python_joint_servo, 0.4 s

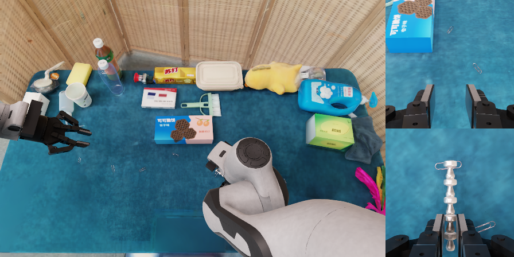R joints 3 6 13 -154 -5 160 -78, 394 -126 56, 1 -1 -100, 82 -57 1, 11. L joints 35 14 -4 -126 -45 106 97, 463 343 170, 5 -76 -64, -100 -7 0, 28. Camera 249 -12 834, 38 3 -92, 8 -100 0
right.servo_j([0.056, 0.111, 0.231, -2.687, -0.091, 2.800, -1.370])
right.gripper.move(0.011)
left.servo_j([0.607, 0.237, -0.069, -2.203, -0.778, 1.847, 1.700])
left.gripper.move(0.028)

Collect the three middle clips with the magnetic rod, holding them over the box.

right.servo_j([0.058, 0.149, 0.229, -2.678, -0.099, 2.821, -1.354])
right.gripper.move(0.000)
